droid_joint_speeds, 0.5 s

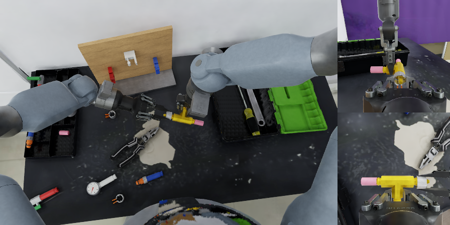R joints -122 -67 65 105 13 11 -33, 408 -75 86, 1 18 -98, 29 94 17, 24. L joints 156 54 -81 -74 -74 -33 55, 405 -16 94, -28 -90 -34, -96 29 0, 26. Camera 111 15 940, 34 -4 -94, -12 -99 0

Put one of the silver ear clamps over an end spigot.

[0.00, 0.00, 0.00, -0.02, 0.01, 0.02, 0.00, 1.00, -0.04, -0.04, 0.01, -0.01, 0.00, 0.02, 0.02, 1.00]
